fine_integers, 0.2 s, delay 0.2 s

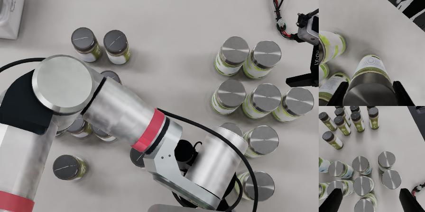R 428 -227 246, -1 64 -77, 98 -14 -13, 87. L 167 -83 118, -11 -8 -99, -58 81 1, 66. Camera 170 14 967, 18 2 -98, 12 -99 0
42764,-22657,24586,-19565,-16152,-5766,8699,16687,-8263,11817,9240,-28629,561,6570

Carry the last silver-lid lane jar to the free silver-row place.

42787,-22662,24597,-19566,-16159,-5771,8800,17118,-10062,11172,10999,-28017,775,5199
